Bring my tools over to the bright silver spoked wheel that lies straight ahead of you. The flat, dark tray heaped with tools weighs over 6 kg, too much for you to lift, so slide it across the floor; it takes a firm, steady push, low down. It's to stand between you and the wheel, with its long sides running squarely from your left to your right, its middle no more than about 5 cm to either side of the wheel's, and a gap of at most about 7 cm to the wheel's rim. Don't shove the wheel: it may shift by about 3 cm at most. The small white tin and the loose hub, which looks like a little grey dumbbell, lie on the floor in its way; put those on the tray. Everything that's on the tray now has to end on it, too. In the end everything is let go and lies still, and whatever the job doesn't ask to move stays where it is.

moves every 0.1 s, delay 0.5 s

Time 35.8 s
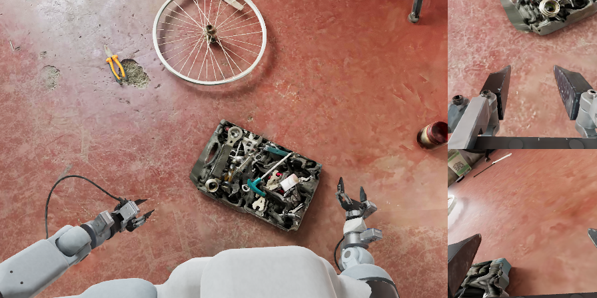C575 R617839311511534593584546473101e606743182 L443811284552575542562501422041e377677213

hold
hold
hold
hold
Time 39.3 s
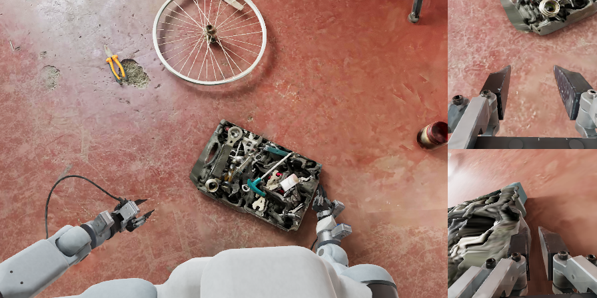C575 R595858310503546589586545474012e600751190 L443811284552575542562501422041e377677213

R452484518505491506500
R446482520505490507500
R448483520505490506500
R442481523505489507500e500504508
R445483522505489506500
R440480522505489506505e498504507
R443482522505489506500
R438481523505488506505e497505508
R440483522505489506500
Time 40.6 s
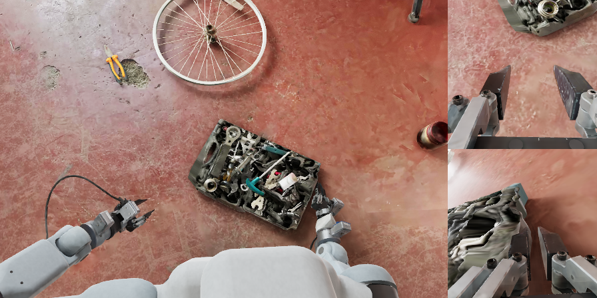C575 R594858312501545589586545476011e601751192 L443811284552575542562501422041e377677213

R438482525505489507500
R435481526505488507500e495507510
R438482524505489506500
R432481525505487507500e496506510
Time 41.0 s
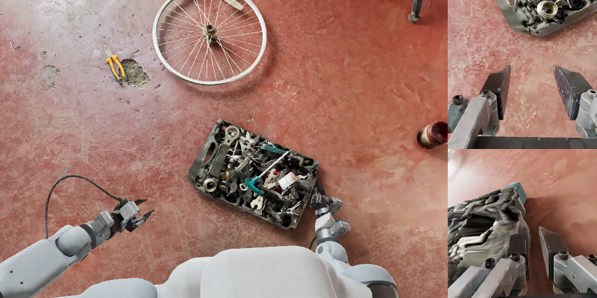C575 R593858313501546589586545477013e602751192 L443811284552575542562501422041e377677213

R434481523504488507500
R430480525505486507500e497506510
R433481523505487507500
R438482519505489506505
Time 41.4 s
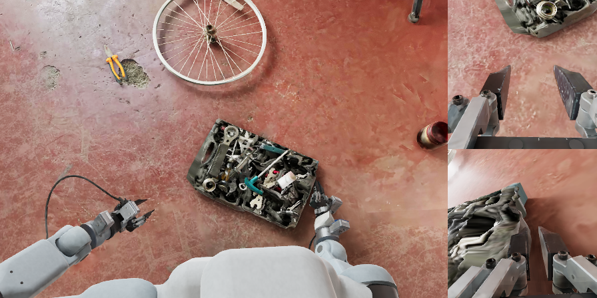C575 R593858314500545589586545477012e602751193 L443811284552575542562501422041e377677213

R445484516504490505505
R447485517504491505505
R445485517504491505505
R436484521504489506505e494507512
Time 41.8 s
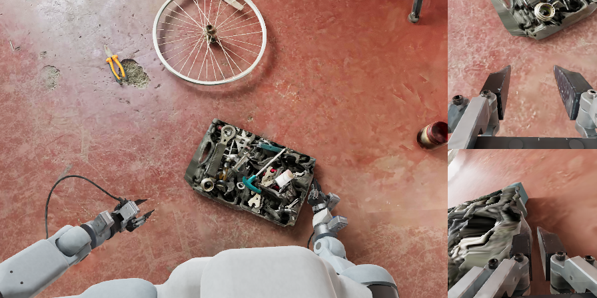C575 R589858317497546589587545480009e602752195 L443811284552575542562501422041e377677213

R434483522504489507500e494507512
R432483522505488507500e494508512
R439483521505490506500
R430480524505488507500e493508512
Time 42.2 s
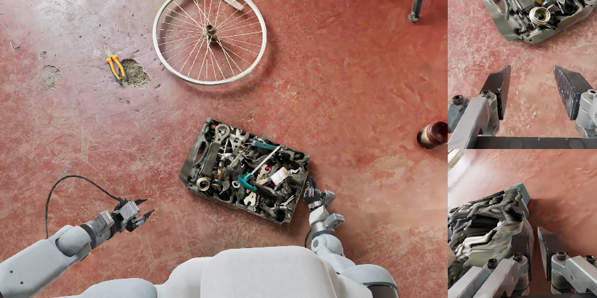C575 R585857319495545589587546482011e602753196 L443811284552575542562501422042e377677213

R440480521505490507500
R433479522505488507500e496506511
R436480521505489506500
R426480523505487507500e495507513
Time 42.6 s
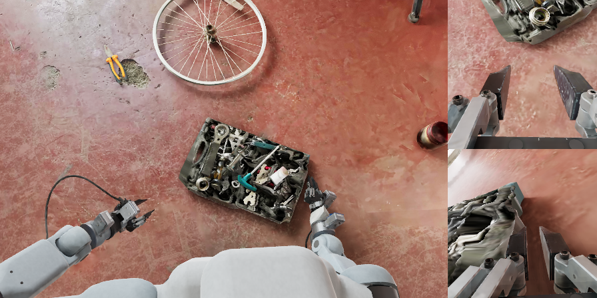C575 R585858318495546589588545482014e603753196 L443811284552575542562501422042e377677213

R431479522505488507500e496506512
R426477524505487508500e495507512
R437478524505490507500
R435477523506489508500e495506511
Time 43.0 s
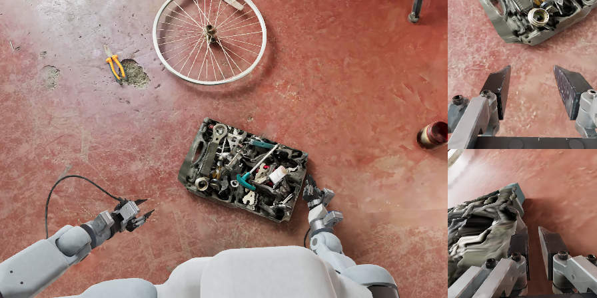C575 R584858320495546589588545482013e603753198 L443811284552575542562501422042e377677213

R433476524506488508500e495506511
R430475527506487508500e494507512
R439477526506490507500
R436476525506489507500e493507511
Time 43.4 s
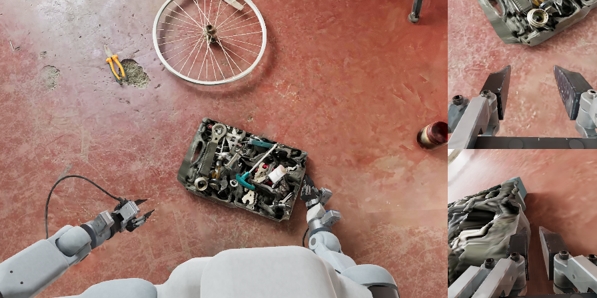C575 R583859320494546588588544483013e603753199 L443811284552575542562501422042e377677213

R434474525506489508500e494507511
R434474526507489508500e493507511
R427472531507488508500e492509514
R441476529506491507500
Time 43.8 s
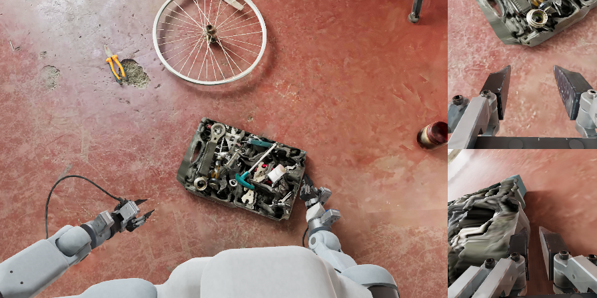C575 R582859321493547588588545484013e604753199 L443811284552575542562501422042e377677213

R421471535507487509500e489510516
R440475530506491507500
R436474529507489507500e492508514
R438476527506490506500
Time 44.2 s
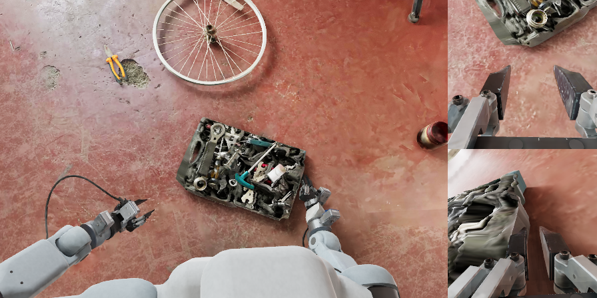C575 R583860320492548588588544484014e604754200 L443811284552575542562501422042e377677213

R435474526507488507500e493507513
R426473529507487508500e492508515
R500500500500500500500
hold
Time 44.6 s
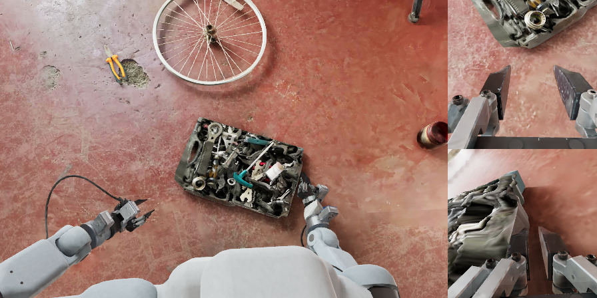C575 R579860323491547588588545485013e603754202 L443811284552575542562501422042e377677213

R491497504
R498499501
hold
hold
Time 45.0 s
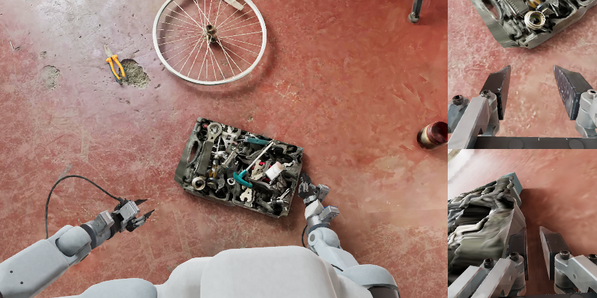C575 R581861322491548588588544484015e604754202 L443811284552575542562501422042e377677213

R500493504504506500500
R502487510508512500500
R486491509506506502500
R475494509503498503500
R467492510502494503500
R459489510503493504500
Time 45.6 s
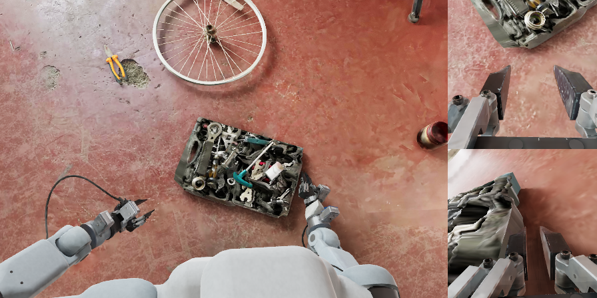C575 R581860323493546588588545484015e603755202 L443811284552575542562501422042e377677213

R455488510503492505500e493503502
R454487509503492505500
R453486509503491505500
R448484508504490506500e494502501
